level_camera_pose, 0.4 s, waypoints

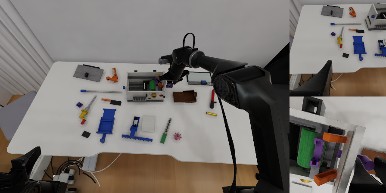R 138 581 463, -3 99 17, 96 -1 27, 25. L -305 344 72, 3 65 76, 100 2 -5, 100. Camera 684, 0 84 54, 100 0 0
R534645366497599517596499527025 L424586268503565576600502495100

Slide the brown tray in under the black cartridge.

R541638363496599514588496548038
